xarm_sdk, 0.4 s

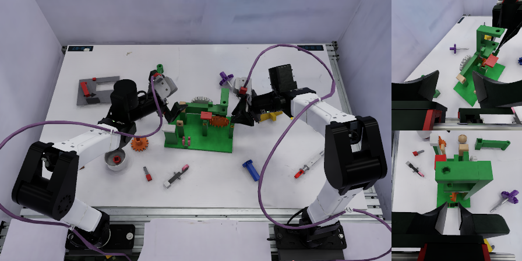R 353 -99 127, 12 87 -47, 99 -14 0, 25. L 393 77 195, 59 -79 -18, -80 -54 -27, 84. Camera -155 3 955, 48 2 -88, 0 -100 -2
right.set_servo_cartesian([352.8, -98.6, 126.7, -179.5, -61.7, 81.4])
right.set_gripper_position(254)
left.set_servo_cartesian([393.4, 77.4, 195.2, -123.5, -71.1, -111.1])
left.set_gripper_position(850)

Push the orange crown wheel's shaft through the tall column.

right.set_servo_cartesian([351.6, -96.9, 136.5, -181.6, -62.3, 83.8])
right.set_gripper_position(252)
left.set_servo_cartesian([424.4, 104.0, 168.6, -173.1, -58.4, -54.4])
